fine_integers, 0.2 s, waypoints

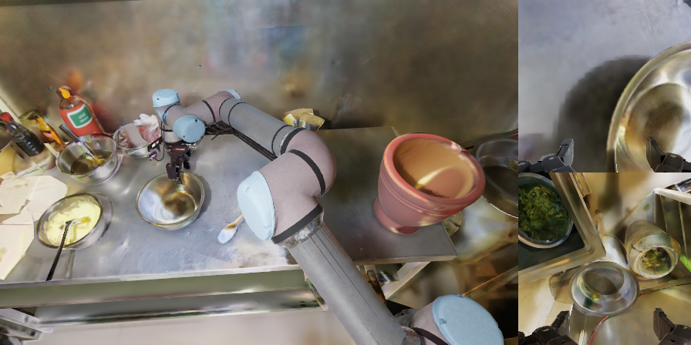R 375 -286 487, 50 -1 -87, -2 100 -3, 87. L 282 1036 63, -17 -2 -98, -98 -13 17, 78. Camera -225 551 866, 59 22 -78, 33 -94 -2
37538,-28647,48737,-306,26164,-273,8724,28224,103589,6275,22669,-19759,-1755,7818

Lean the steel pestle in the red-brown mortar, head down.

37538,-28648,48740,-305,26164,-273,8727,28254,103592,6309,22659,-19759,-1734,8760
